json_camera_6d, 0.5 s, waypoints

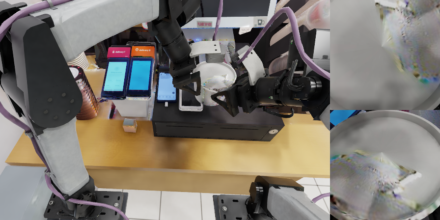R 162 -54 463, -53 -11 84, 75 -51 41, 82. L 86 -82 487, 51 58 63, -9 77 -63, 83. Camera 561, -2 -62 -79
{"right": {"position": [0.162, -0.054, 0.463], "rotation": [-0.380, -0.853, -0.358, 0.755, -0.510, 0.413], "gripper": 0.082}, "left": {"position": [0.086, -0.082, 0.487], "rotation": [0.855, -0.267, -0.444, -0.088, 0.770, -0.633], "gripper": 0.083}}

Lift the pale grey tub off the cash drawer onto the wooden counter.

{"right": {"position": [0.105, -0.041, 0.451], "rotation": [-0.365, -0.837, -0.407, 0.745, -0.525, 0.412], "gripper": 0.082}, "left": {"position": [0.030, -0.053, 0.465], "rotation": [0.841, -0.307, -0.445, -0.046, 0.779, -0.625], "gripper": 0.082}}
